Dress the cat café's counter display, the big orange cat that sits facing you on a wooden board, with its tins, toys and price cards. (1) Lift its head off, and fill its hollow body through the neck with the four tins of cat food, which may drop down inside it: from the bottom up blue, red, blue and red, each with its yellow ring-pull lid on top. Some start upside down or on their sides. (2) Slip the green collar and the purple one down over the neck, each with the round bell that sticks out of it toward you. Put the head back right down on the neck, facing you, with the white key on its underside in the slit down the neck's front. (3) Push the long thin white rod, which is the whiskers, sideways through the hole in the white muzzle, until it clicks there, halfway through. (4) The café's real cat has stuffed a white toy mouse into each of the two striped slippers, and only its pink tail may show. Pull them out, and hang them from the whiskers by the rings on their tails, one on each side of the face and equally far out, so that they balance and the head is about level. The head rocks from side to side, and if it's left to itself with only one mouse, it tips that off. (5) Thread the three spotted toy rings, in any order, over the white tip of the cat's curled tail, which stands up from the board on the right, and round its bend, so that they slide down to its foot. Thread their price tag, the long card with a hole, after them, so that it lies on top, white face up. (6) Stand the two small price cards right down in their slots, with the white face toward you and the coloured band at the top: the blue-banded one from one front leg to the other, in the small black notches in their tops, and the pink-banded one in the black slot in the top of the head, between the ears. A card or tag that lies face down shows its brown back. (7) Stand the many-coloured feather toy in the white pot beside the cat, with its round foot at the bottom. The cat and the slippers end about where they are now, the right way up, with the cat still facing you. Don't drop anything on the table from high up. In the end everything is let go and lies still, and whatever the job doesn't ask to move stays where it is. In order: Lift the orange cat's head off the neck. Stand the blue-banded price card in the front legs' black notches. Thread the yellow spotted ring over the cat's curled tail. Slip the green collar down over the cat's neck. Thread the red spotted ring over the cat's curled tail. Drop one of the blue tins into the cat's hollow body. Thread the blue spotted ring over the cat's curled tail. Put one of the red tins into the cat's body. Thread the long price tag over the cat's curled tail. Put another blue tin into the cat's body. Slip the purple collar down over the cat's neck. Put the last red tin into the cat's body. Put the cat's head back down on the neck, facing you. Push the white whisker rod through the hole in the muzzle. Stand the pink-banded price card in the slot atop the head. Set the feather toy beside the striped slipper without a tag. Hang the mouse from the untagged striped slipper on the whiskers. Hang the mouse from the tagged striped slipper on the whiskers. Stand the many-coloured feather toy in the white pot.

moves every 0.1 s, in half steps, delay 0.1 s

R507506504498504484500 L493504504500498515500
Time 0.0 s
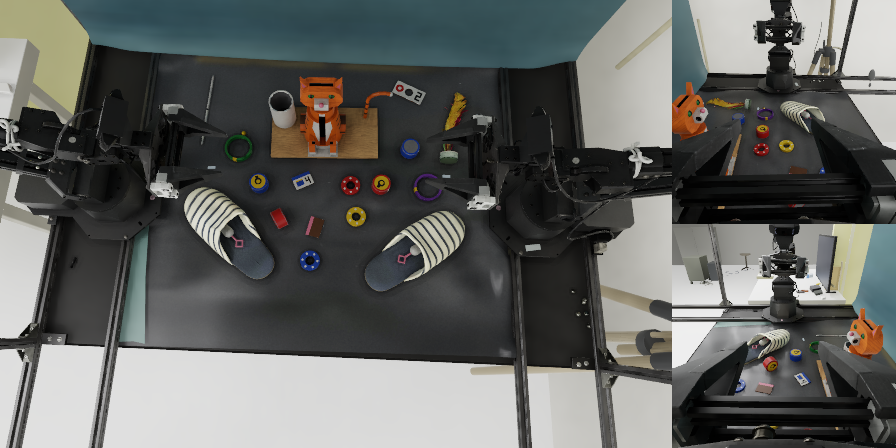C576 R542664316400501506506502600065 L452666321600508495496498400065

R513514509495506466500 L487508507498494532500
R515512510491508459500 L484506510498492540500
R516508512493510456500 L483500515500490539500
R518506512493512458500 L484498519502488539500
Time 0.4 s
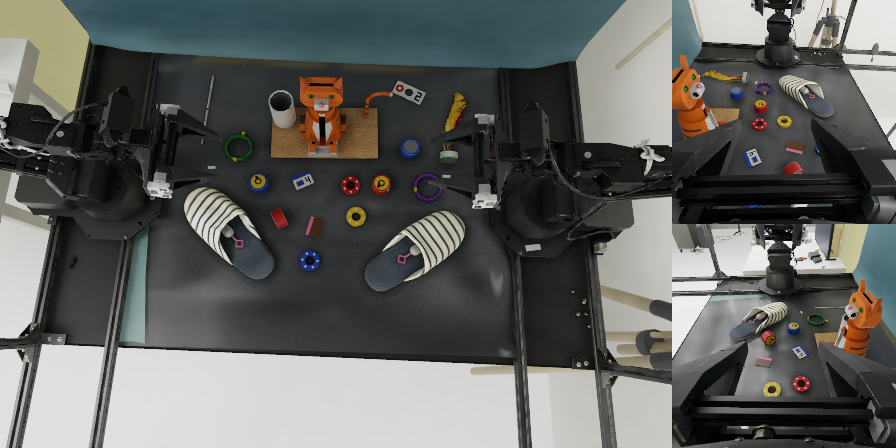C576 R544667318403523508510506599065 L450669321596529496498495400065

R518504512497510457500 L484496519504488540500
R517504510499506457500 L485496514503492541500
R515506510495508456500 L485502514501492541500
R516508512493510456500 L485502514499490542500
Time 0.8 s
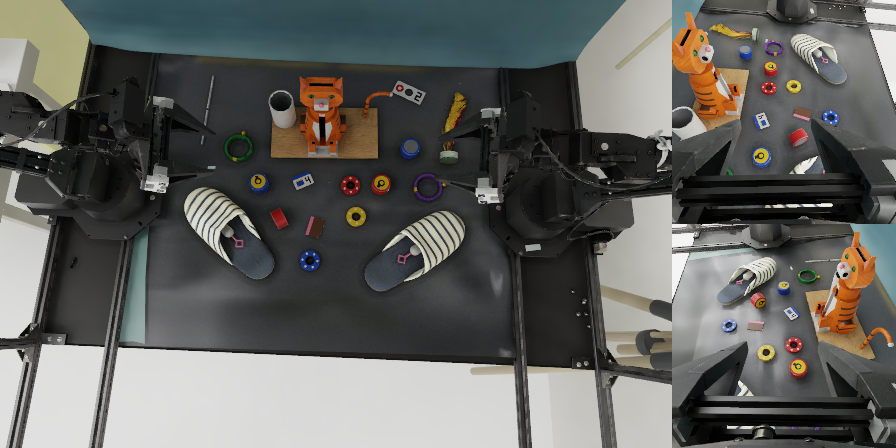C576 R548669320416552514518504598065 L446670323583556502505496400065

R516508512493508456500 L484502517499490542500
R508502508495506472500 L491496513499494527500
R508500508495506474500 L493496514500494523500
R508500506495504474500 L493496514500492523500
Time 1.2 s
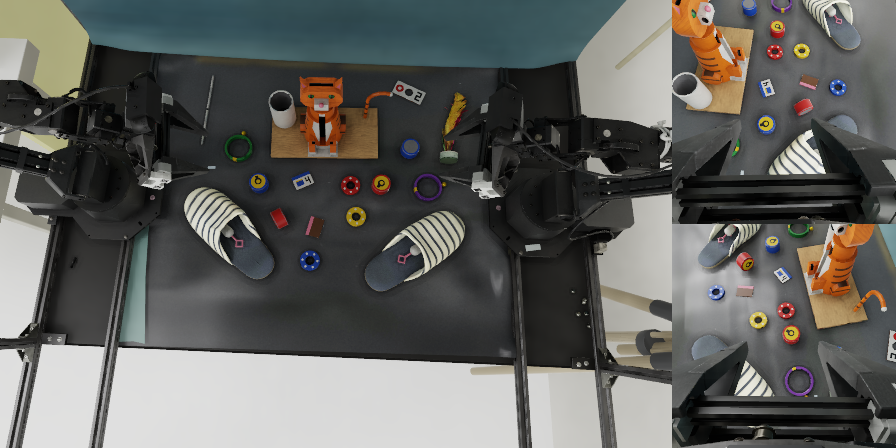C576 R551671321427567515522503597065 L444671324572569503508497400065

R508502506495506472500 L491496515500492525500
R508504508495506472500 L491496515500492525500
R508502506495506474500 L491496515498492525500
R508502508495506472500 L491498513498492525500
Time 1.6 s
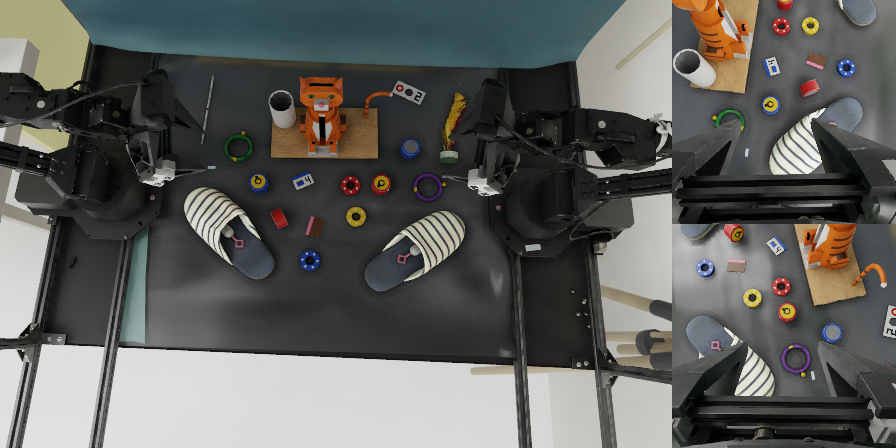C576 R553672323441579515526501597065 L442672326559581505511498401065

R506498507497504482500 L495494512500494516500
R501494504500502492500 L500492508500496506500
R496490501 L504490507
R494492502 L504490507
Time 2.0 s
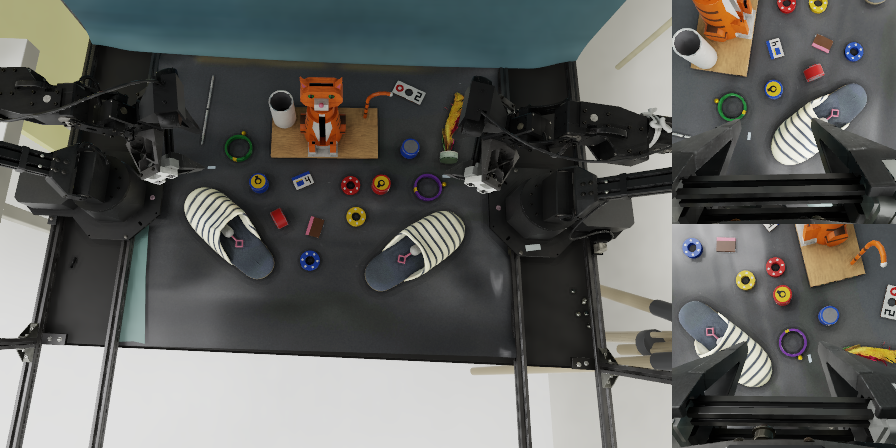C576 R554673323448584515528500596065 L441673326552585506513498401065

R496492499 L504488507
R496490499 L506488507
R496492499 L504492507
R498496499 L503496503
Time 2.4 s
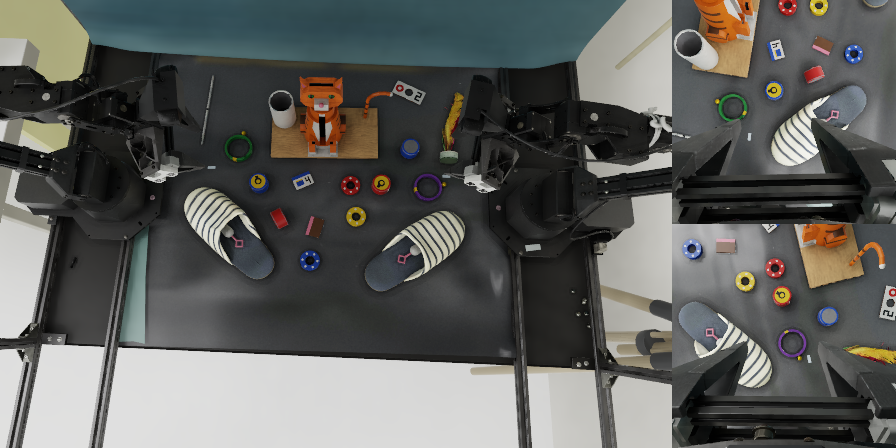C576 R553672323448584515528500596065 L442672327553585506514498401065

hold
hold
hold
R480488518499496498500 L505504503497486503500
R458476538498494494500 L505508505491472504500
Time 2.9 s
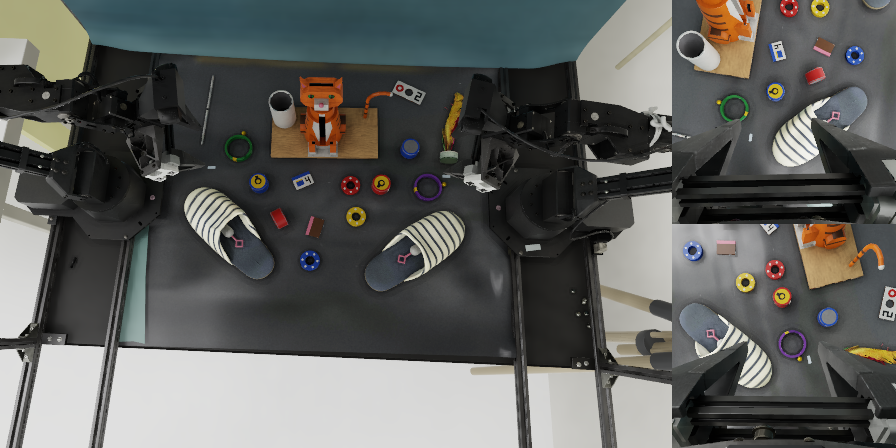C576 R552671323448584514526500597065 L442672328552585507518498402065

R465482540 L504510501491478506500
R462486543497498495500 L504512499493482506500
R452488544498492494500 L504510499493478504500
R443486557498494494500 L504512499491476504500
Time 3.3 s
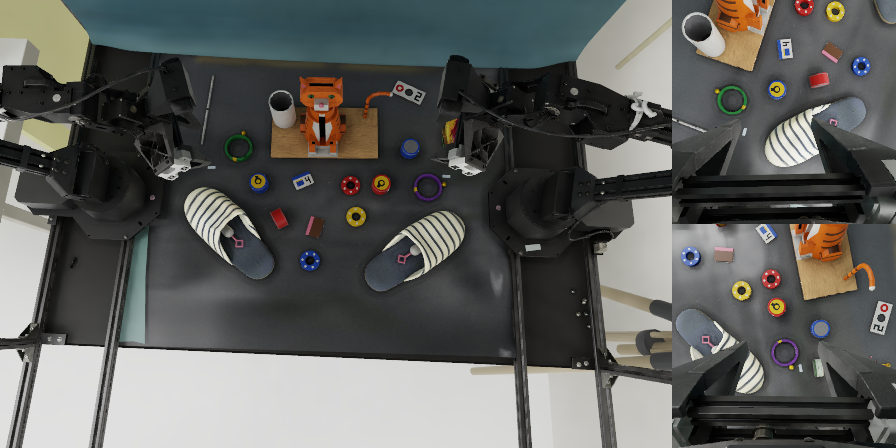C576 R543668332452587512522499598065 L444674328548587511536492407065

R459490542 L502510499495484503500
R459490542497496497493 L502512501495484505500
R452490546497494497493 L502514499493480506500
R445490556498494494495 L502516501491476506500
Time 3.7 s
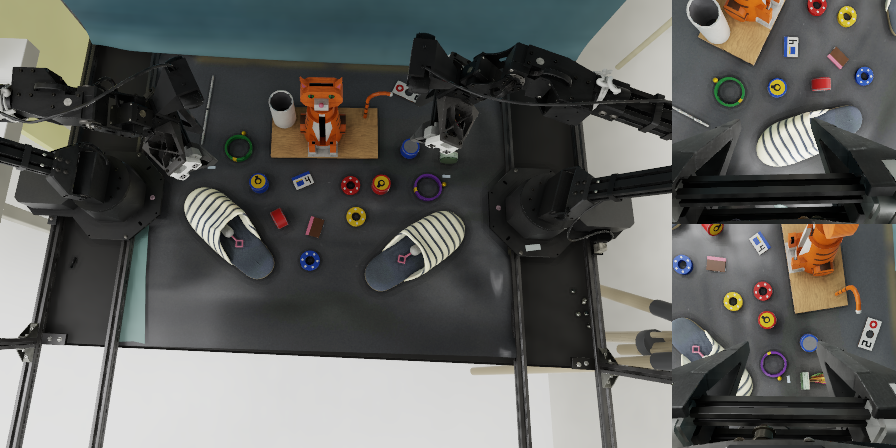C576 R535668339455589509518499598059 L444676329544589512546489412065

R459490542 L501512498493484504500
R459492540499494496494 L502512499495482503500
R452492546499492496495 L502514499493478504500
R446492554497494497500 L501516502491476506500
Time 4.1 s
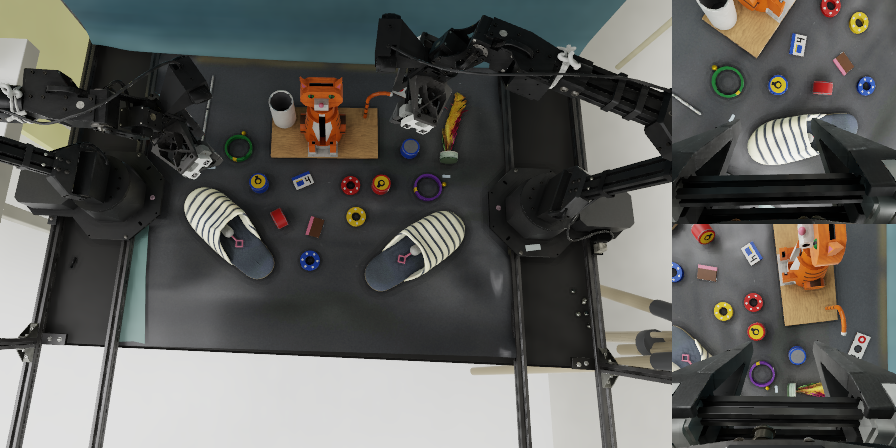C576 R526667347459591507514499599054 L445678330540591514558486420065

R461490541498496499500 L500510500495484503500
R461490539499496498500 L500510500495484503500
R452490544499494496500 L501512502493478504500
R444490552499492496500 L501516502491476506500
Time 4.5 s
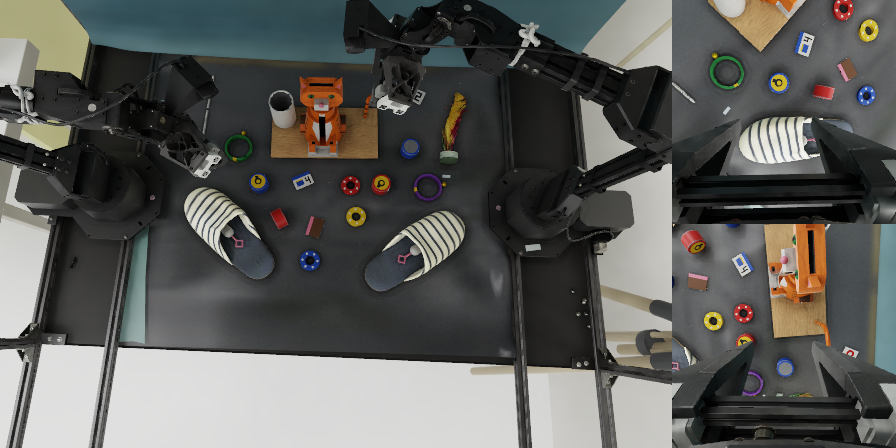C576 R516668355462592504510500599054 L446681330536592514568485428065

R461488541 L499512502493482504500
R460492537499496498500 L499512502493480504500
R452496538499494498500 L499514504493476504500
R440502541499492496500 L501518504491474506500
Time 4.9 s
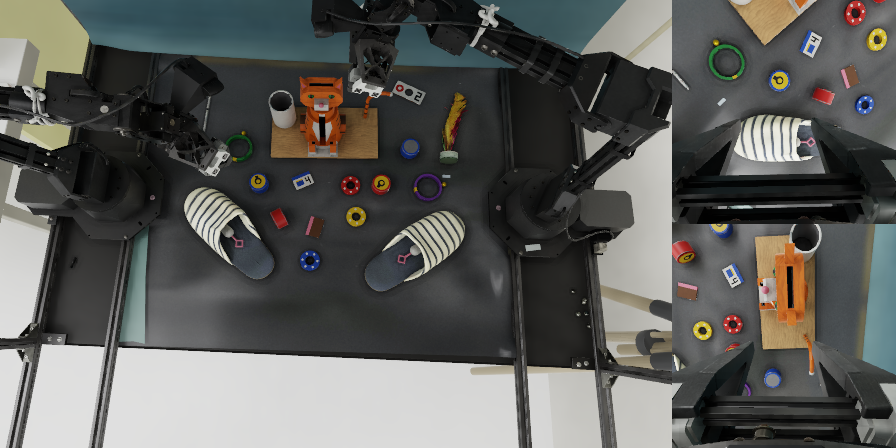C576 R507670362466594502506500600054 L447683330531594513577483439065

R461494533499494498500 L499512504493480504500
R473504509 L500514506491474504494
R479514491 L502518506489466507494
R485508490 L502524506486458508495
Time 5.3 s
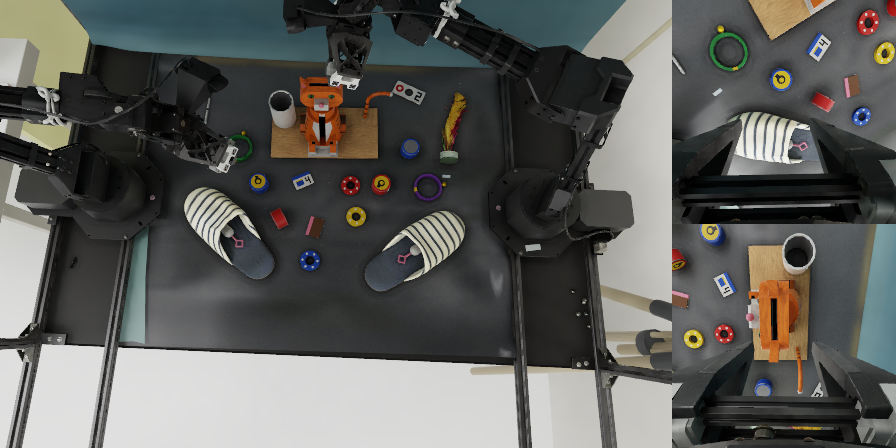C576 R499674366468595501504500600054 L448687331525596512588483457059

R494498487 L502526506486458508500
R504488491 L500526506484456508500
R509486494 L500526506484456508500
R509486496 L502526506484456508500
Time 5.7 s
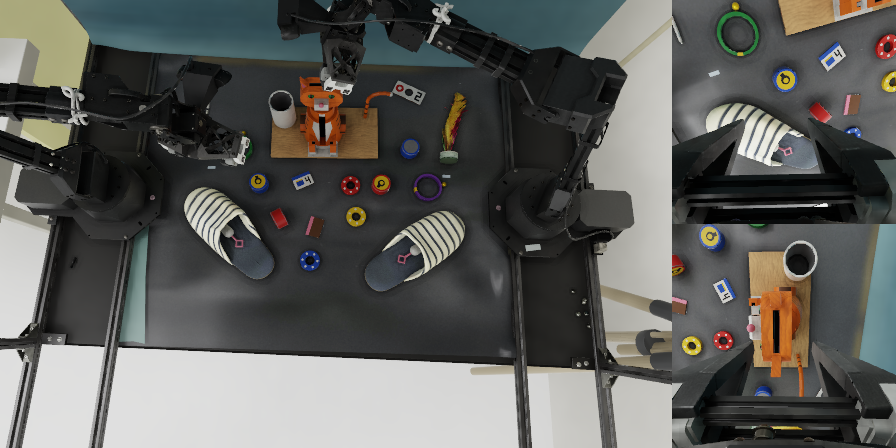C576 R498676365468595501504501600054 L449692332517598508597485484058

R507482494 L502524506486458508500
R505480495 L499526504484458510500
R503486497 L499524502484456510500
R500492500 L499524504486458508500
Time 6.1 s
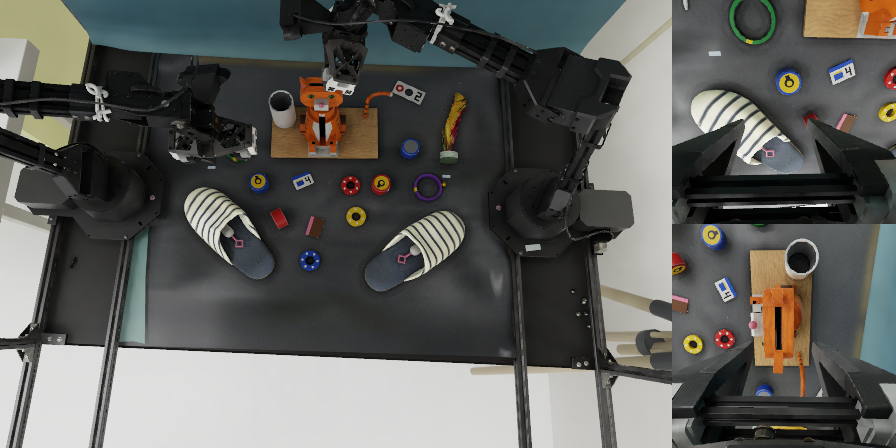C576 R499674364467594501504500600054 L450697333510600502599490511058

L499520502487466507500
L499516502489472505500
L499512502491474504500
L498512501491474504500
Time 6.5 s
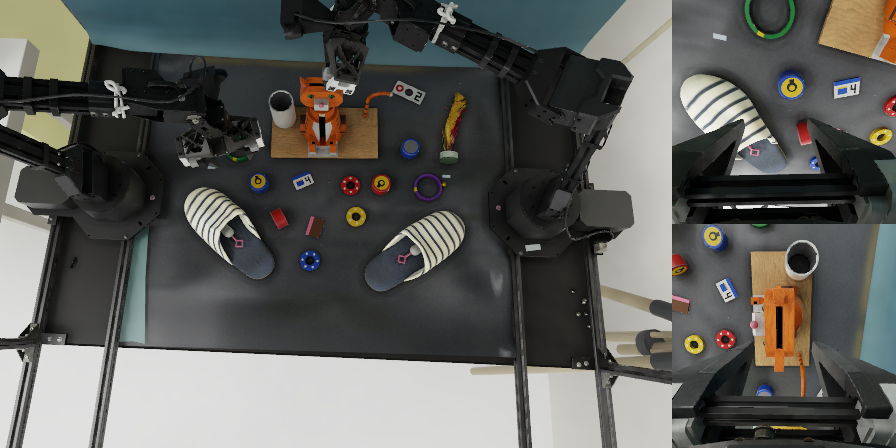C576 R499674364467594501504500600054 L451700334506600498596494527058

L500512500491472504500
L498510501491478504500
L496504501495488503500
L494498502498494501500
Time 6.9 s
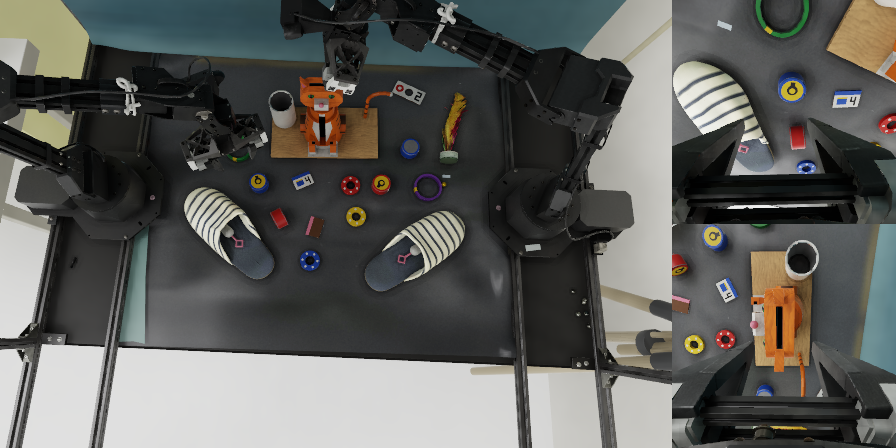C576 R499674364467594501504500600054 L452703334504600494592498539058

L496496499
L493496498
L493496498
L494496500
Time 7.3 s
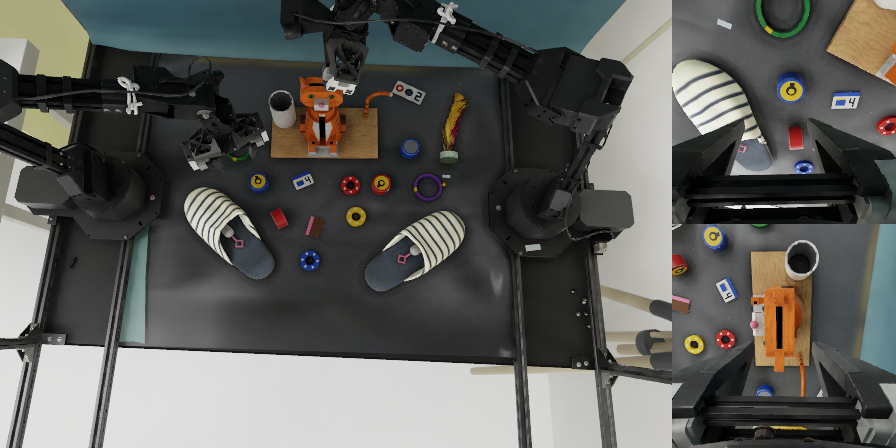C576 R499674364467594501504500600054 L452702334505600494592498540058

L494498500
L494502500
L494502500
L496504499
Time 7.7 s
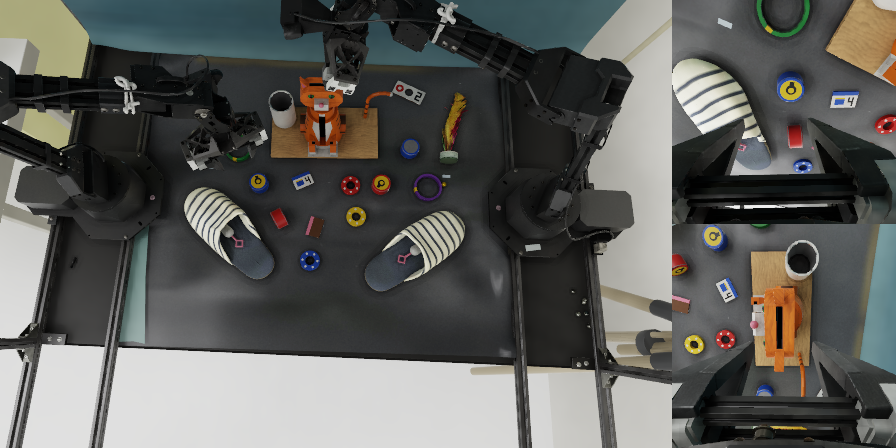C576 R499674364467594501504500600054 L451702334505600494591498540058

hold
hold
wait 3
R496512493501500504500
R489522490500502508500
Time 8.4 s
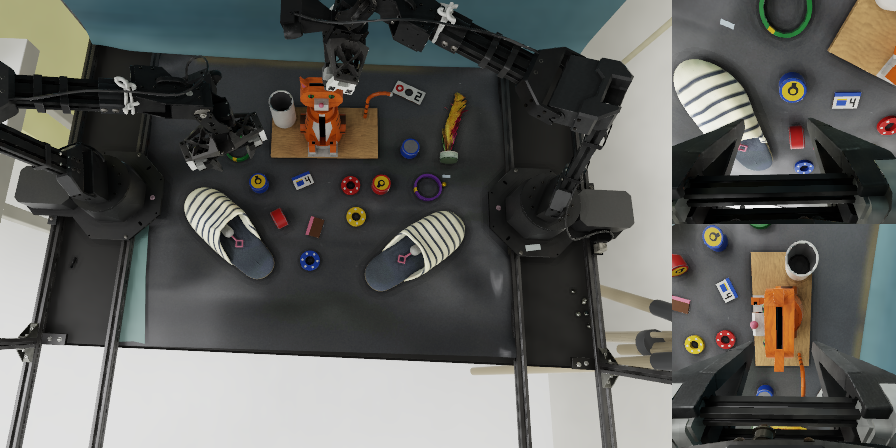C576 R498674364465594502504500600054 L451702334505600494591498540058

R489534489
R491536490
R494534491
R494530493
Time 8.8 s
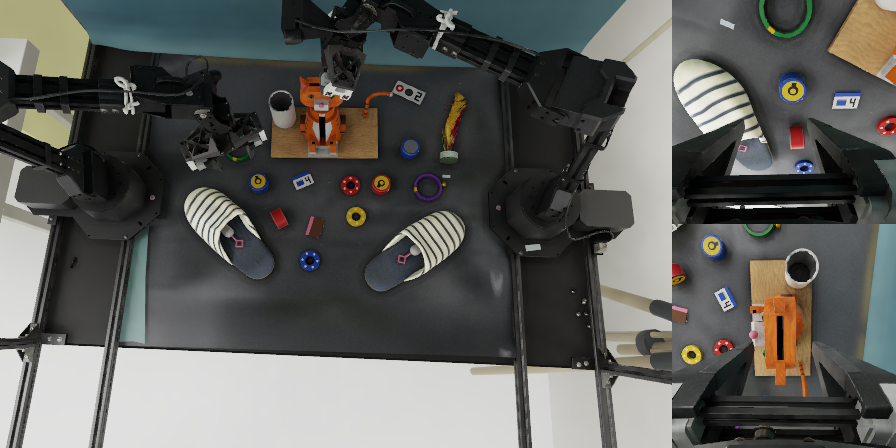C576 R497677364462592502505500600054 L451702334505600494591498540058

R495532495497500497500
R497534495497500495500
R497538495496498493500
R495542495496500493500
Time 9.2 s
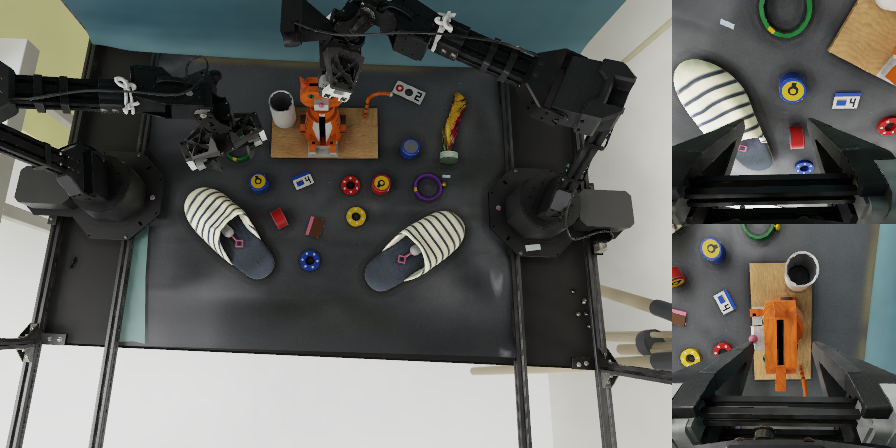C576 R496679364462592502505500600054 L451702334505600494591498540058

R497536495498500494500
R498528494
R499526496
R501524496
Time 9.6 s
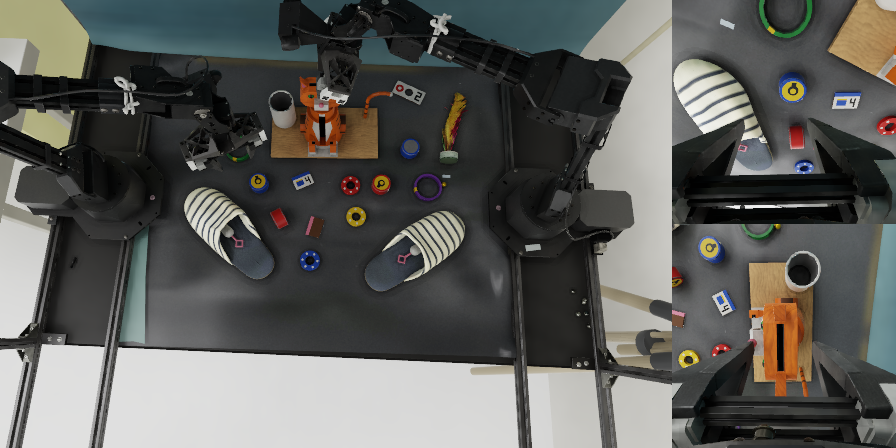C576 R495680364462592502505500600054 L451702334505600494591498540058

R501528496497500495500
R501526496497500495500
R501518496
R501512498
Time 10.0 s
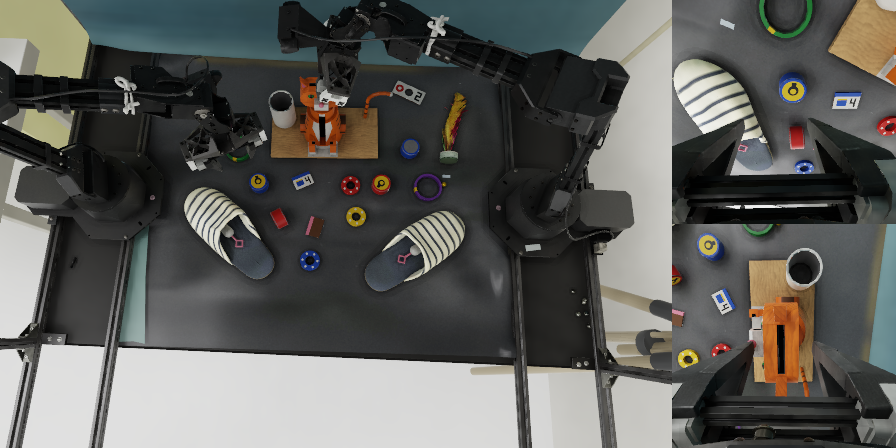C576 R495682363463593501505501600054 L451702334505600494591498540058

R501508498
hold
hold
hold
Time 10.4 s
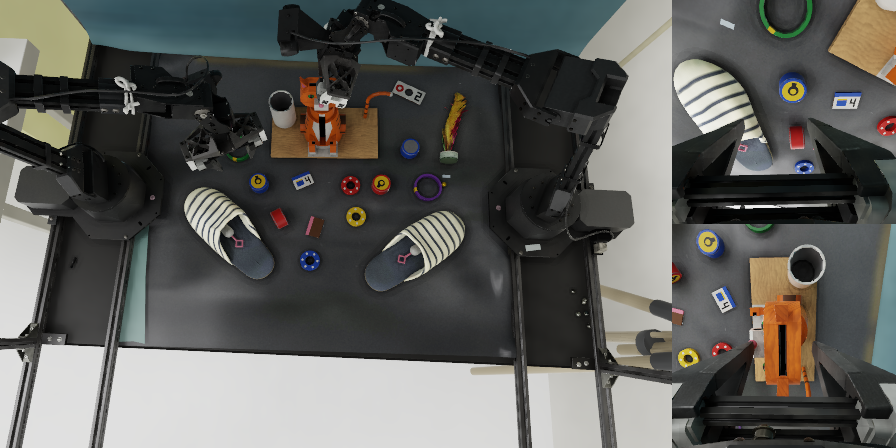C576 R495683363464593501505501600054 L451702334505600494591498540058

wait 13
R498498501500500500465 L524488504
R498500501500500500465 L548478508
R501468498502500501478 L567486509
R504438493503500503488 L575502509
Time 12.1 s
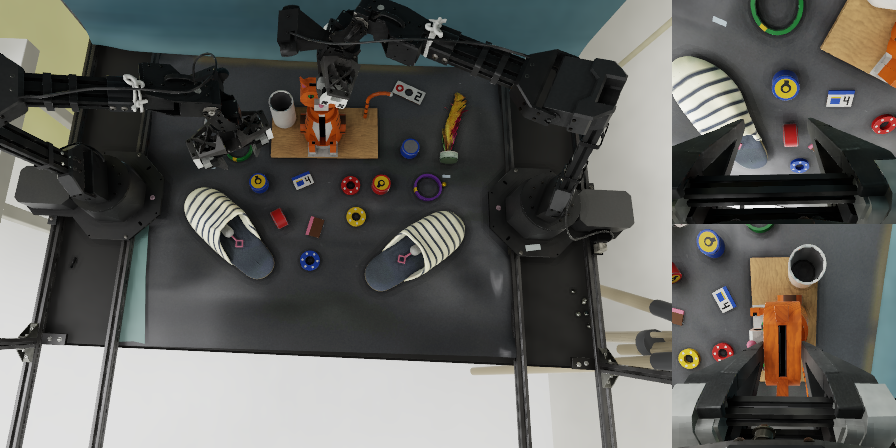C576 R496683363465594500505502600032 L458701335503600493591500541058

R504418493504498507488 L573510510
R524418473504498507488 L551502505
R542428454504498507490 L525496502
R555444442 L514492498
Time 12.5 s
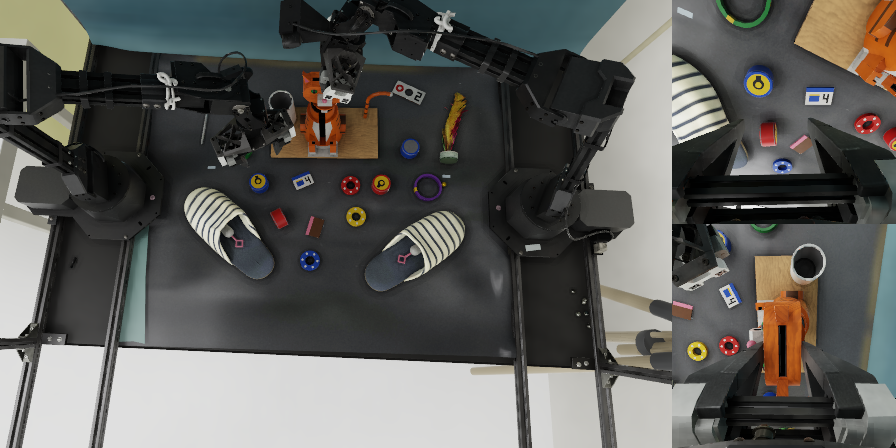C576 R499674360464593501505501600032 L464703336503600493591500541058

R555486448501498502490 L510492497
R551522459 L510492497
R549544466 L510492497
R534530479 L505494497
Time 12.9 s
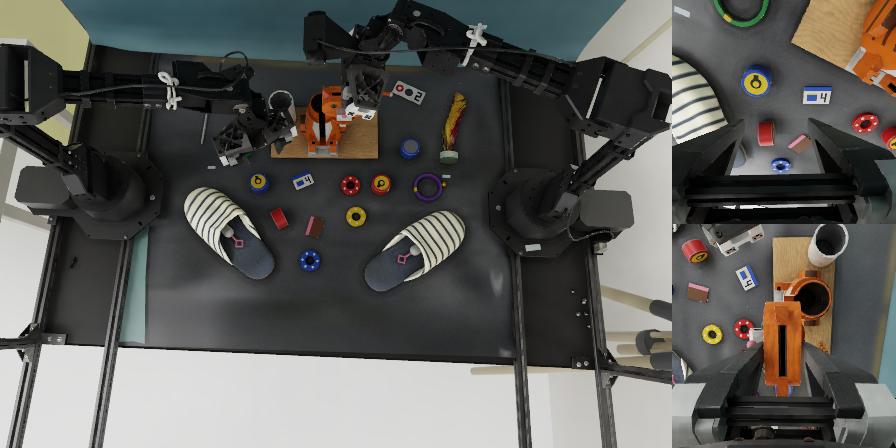C576 R509678352465594500505502600032 L465703337504600494591499541058

R521538486 L504496499
R517554493 L501498498
R518568497502500501490 L503498497
R514550498 L501498498
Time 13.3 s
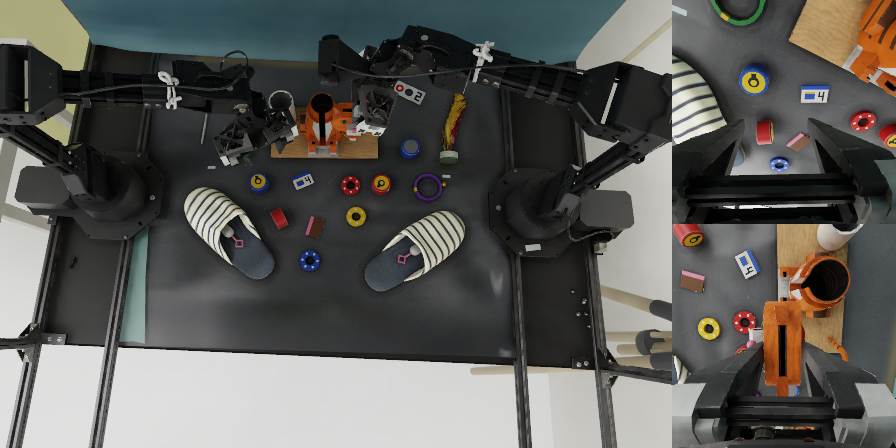C576 R513689350465594500505501600032 L466702336504600494591499541058

R509548504
R508550506
R506552507
R506550509
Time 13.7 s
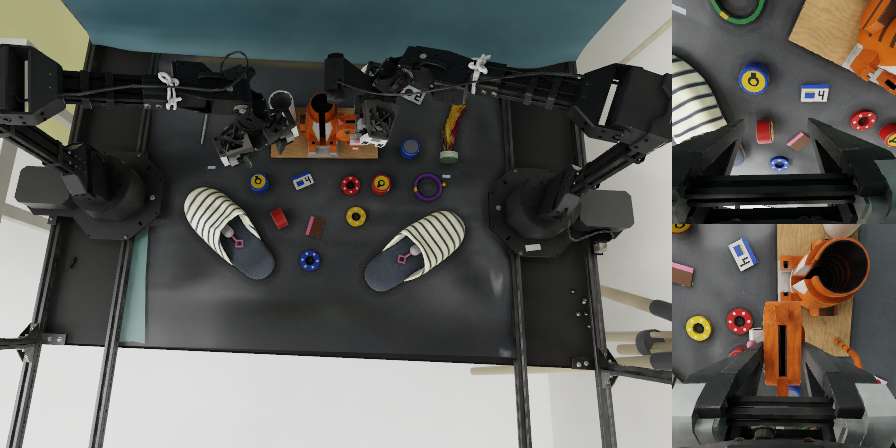C576 R514697349464593501504501600032 L466702336504600494591499541058

R505542511
R508536514
R507528517
R507524517
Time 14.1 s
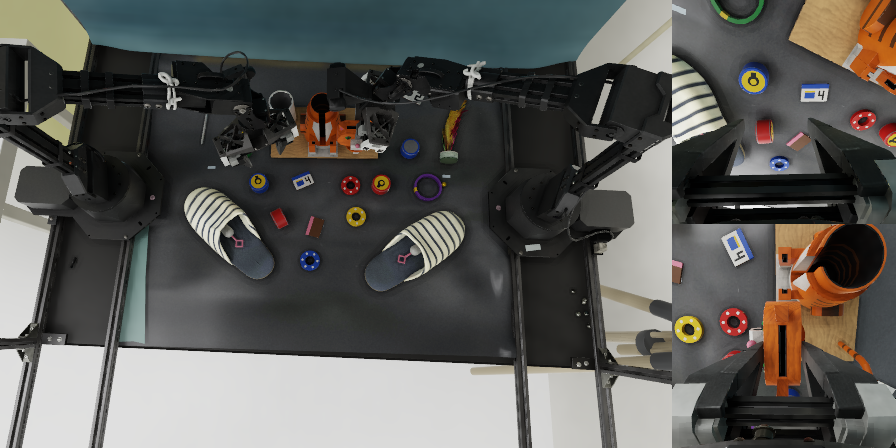C576 R514703350464593501504501600032 L466702336504600494591499541058

R506520515
R506520513
R506520515
R504518515
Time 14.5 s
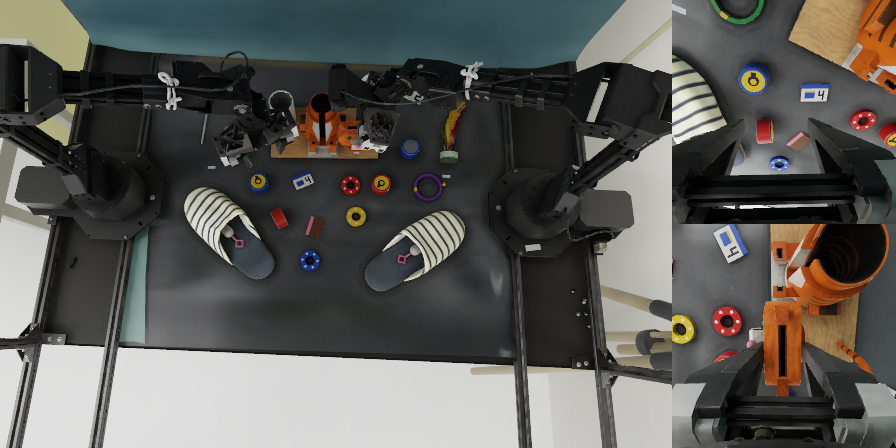C576 R515706352464593501504501600032 L466702336504600494591498541058

R505516511
R503508510
R504506507
R502504506
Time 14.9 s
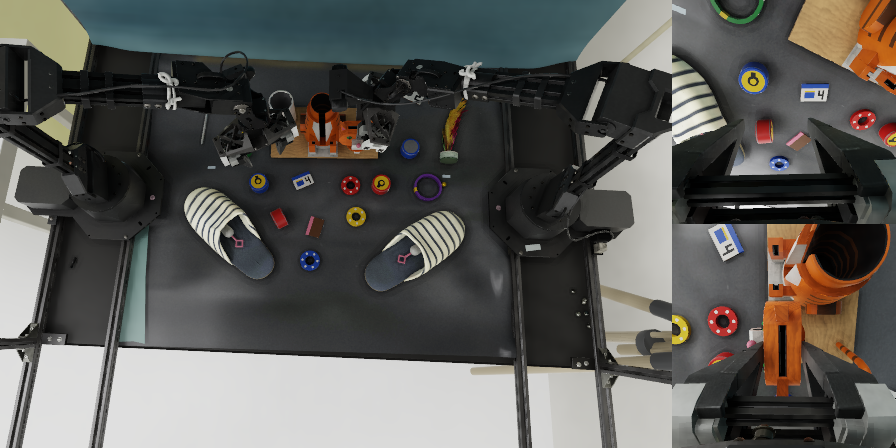C576 R515707352464593501504501600032 L466702336505600494591498541058

R504504507
R502504508
R502504506
R501502504
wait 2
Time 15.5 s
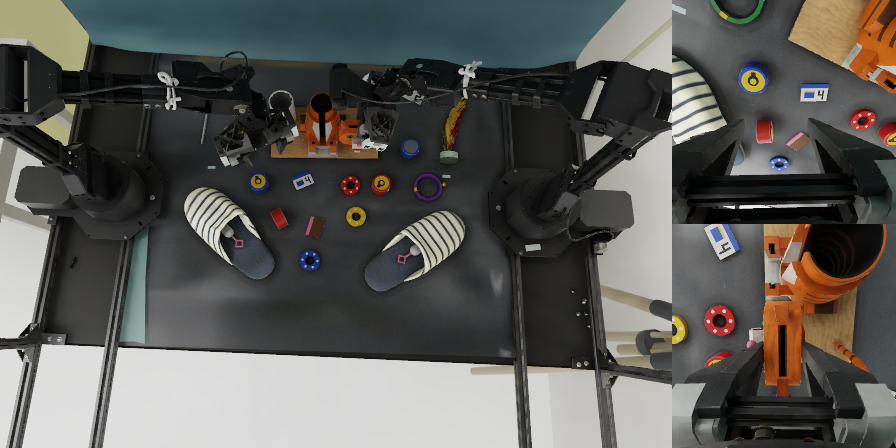C576 R515707353464593501504501600032 L466702336505600494591498541058

hold
R505510505
R508518508
R508522508
R506514509
R503514503
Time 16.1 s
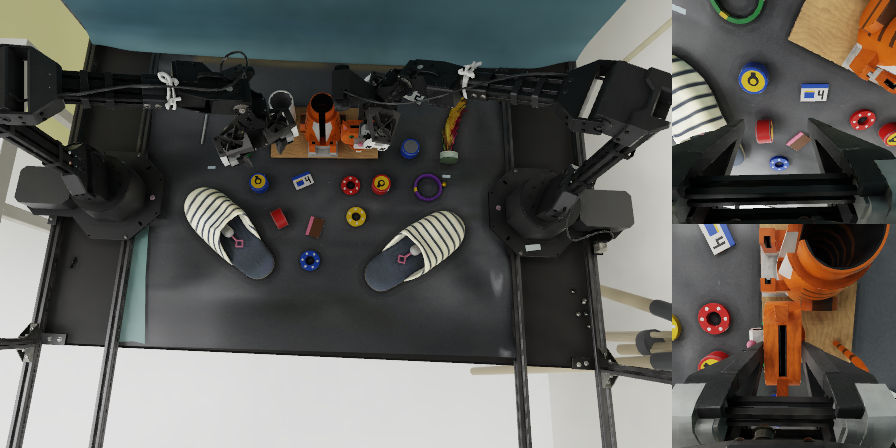C576 R516710354464593501504501600032 L466702336505600494591498541058

R502514499
R501516498
R499514498
R500516500
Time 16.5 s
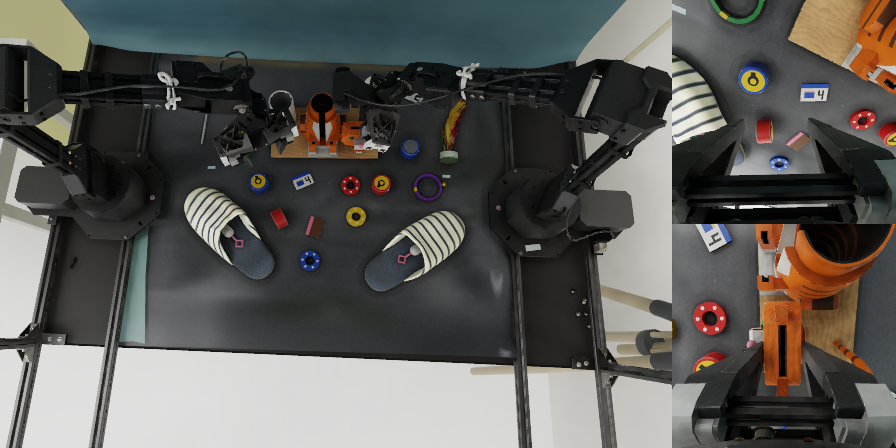C576 R516713354464593501504501600032 L466702336505600494591498541058

R499510498
R499506498
R501504498
R501504498
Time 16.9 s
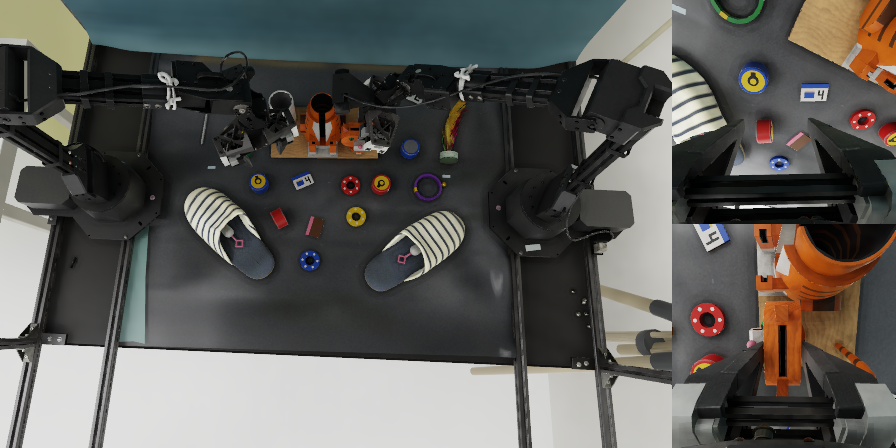C576 R516713354463593501504501600032 L466702336505600494591498541058

R501504498
R501504498
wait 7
R502502499499500498519
R502502499499500498519
R500500500498500501513
R498496501
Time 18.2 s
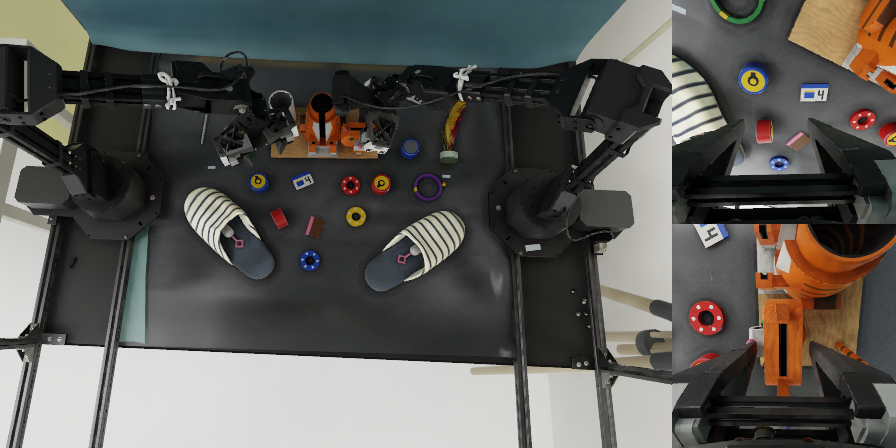C576 R517714354464593501504501600049 L466702336505600494591498541058

R498494501
R498494501
hold
R505466503502500501500
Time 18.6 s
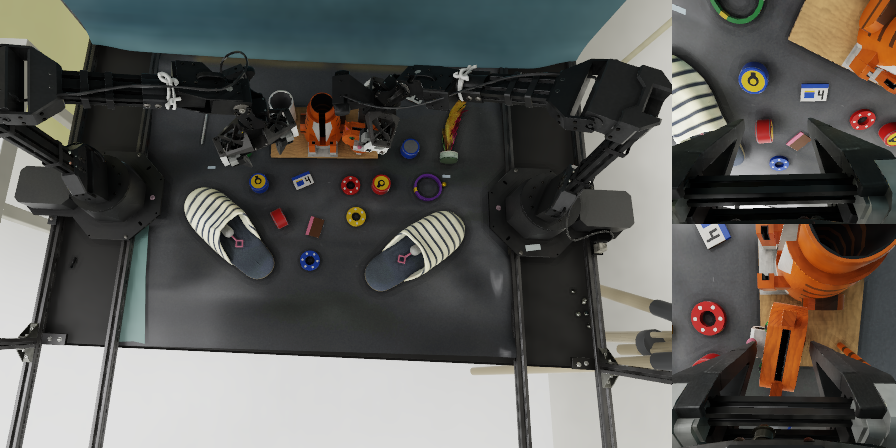C576 R517714354464593500504501600049 L466702336505600494591498541058

R510438506503500503500
R508430508503500505500
R520428497504498501500 L520506511
R535432483506496492500 L537512523
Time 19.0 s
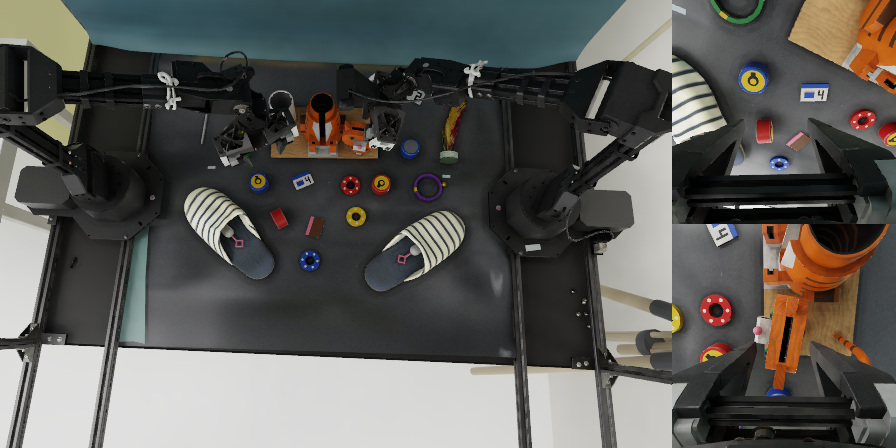C576 R520706353465594500503501600049 L466702336504600494591498541058

R544430472507492486500 L552514534
R529452476503492489500 L539510529
R534470470503494489500 L535528522
R547482465504494484500 L540548518
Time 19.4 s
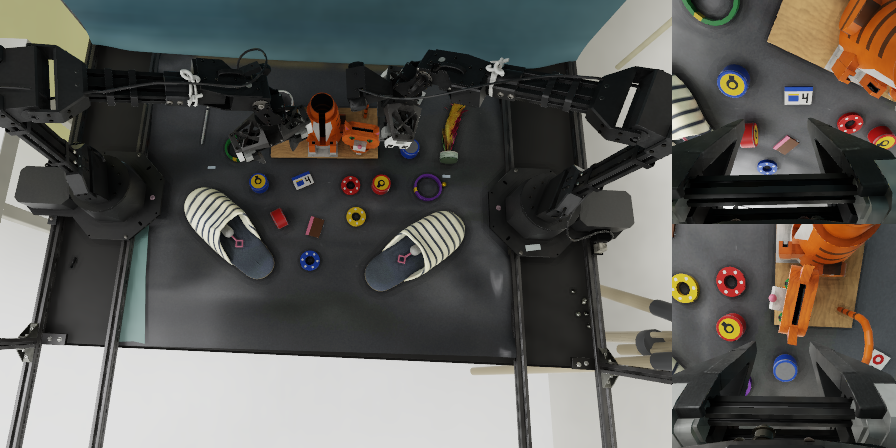C576 R528698349474597501500499600049 L474707340504600494592499540058

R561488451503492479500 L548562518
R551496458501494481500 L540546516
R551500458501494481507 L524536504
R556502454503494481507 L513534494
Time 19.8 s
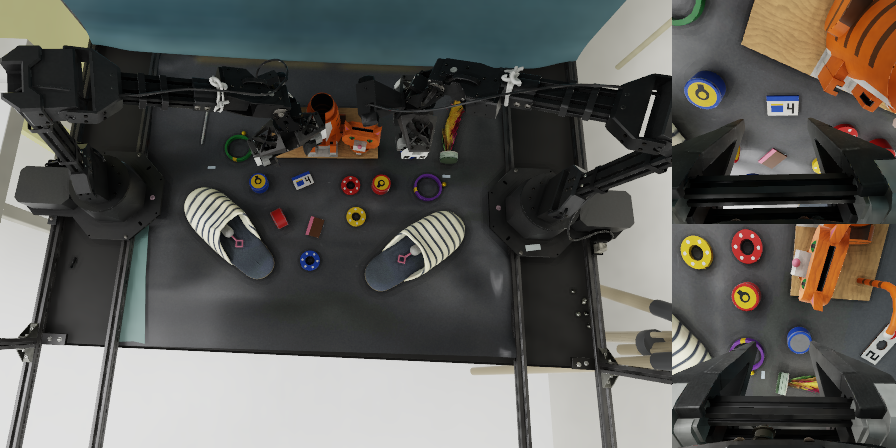C576 R538697341486599501496499600054 L480716341504600494592499540058

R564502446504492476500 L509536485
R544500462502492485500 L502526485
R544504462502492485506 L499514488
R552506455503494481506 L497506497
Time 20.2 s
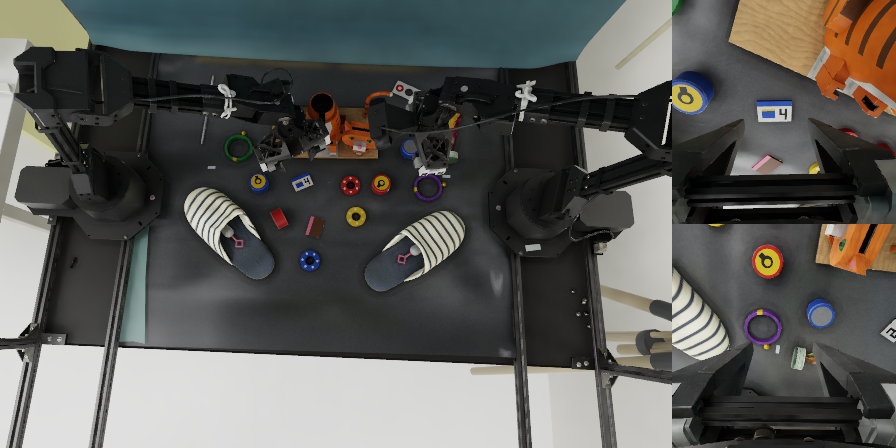C576 R545697335495600501493498600058 L481719339505600494591498540058

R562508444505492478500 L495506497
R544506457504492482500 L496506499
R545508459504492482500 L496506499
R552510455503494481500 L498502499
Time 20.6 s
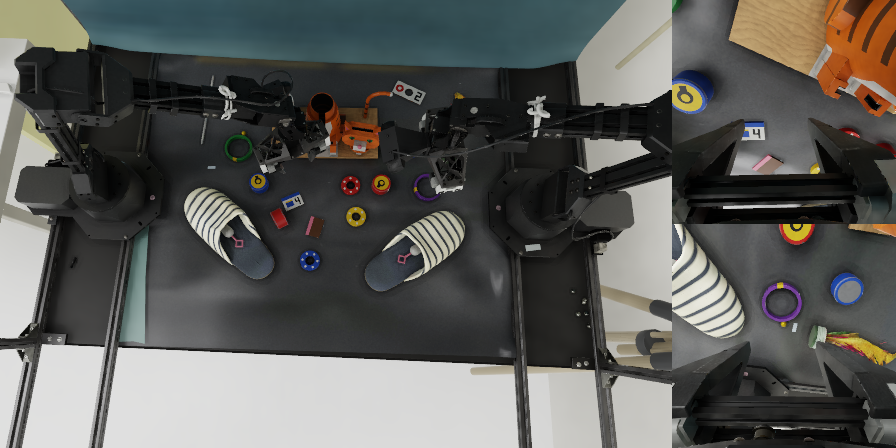C576 R553698327505600503489498599061 L481719339505600494591498540058

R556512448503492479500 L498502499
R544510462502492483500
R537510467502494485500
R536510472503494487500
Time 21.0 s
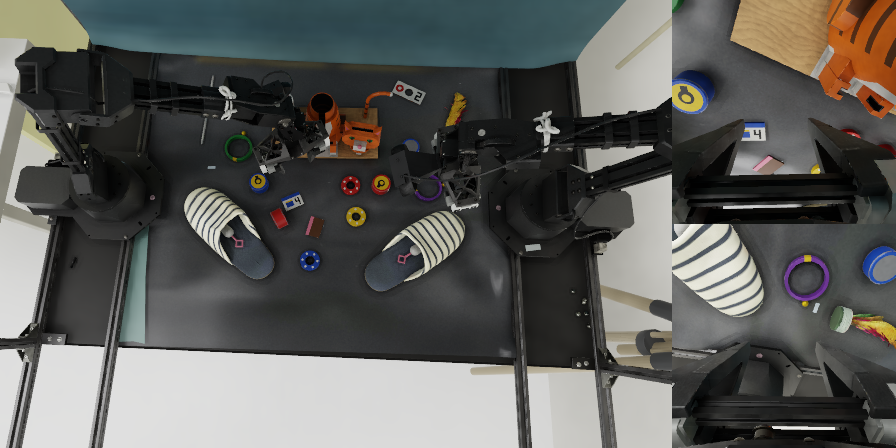C576 R562699319515599504485498599061 L480720339505600494591498541058

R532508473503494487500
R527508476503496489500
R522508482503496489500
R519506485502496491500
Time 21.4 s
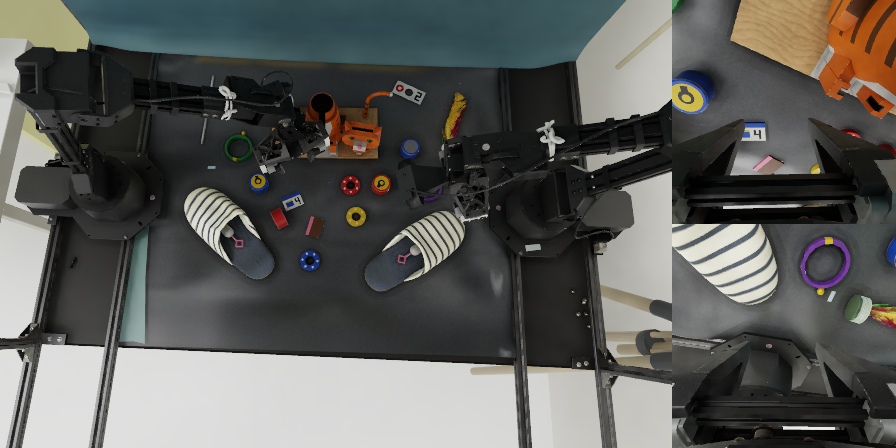C576 R565700315520598505483498598061 L480720339505600494591498541058

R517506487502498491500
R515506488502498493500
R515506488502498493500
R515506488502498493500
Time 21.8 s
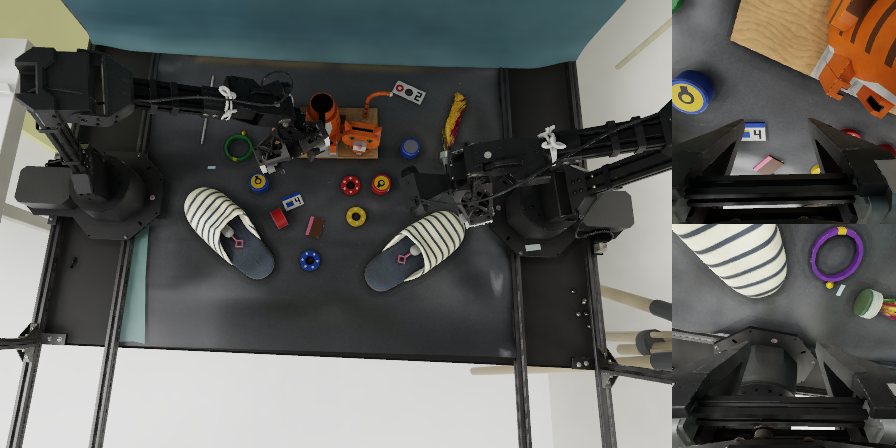C576 R568700313523597506482498598061 L480720339505600494591498541058

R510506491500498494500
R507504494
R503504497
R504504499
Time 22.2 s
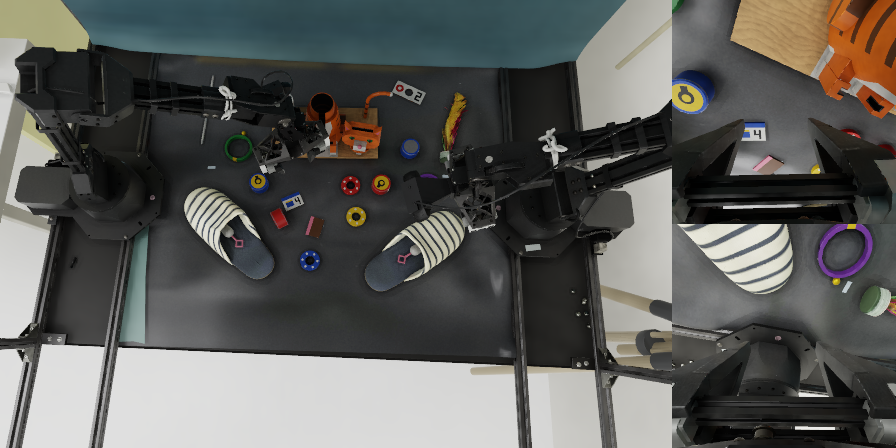C576 R569701312524597506481499598061 L480720339505600494591498541058

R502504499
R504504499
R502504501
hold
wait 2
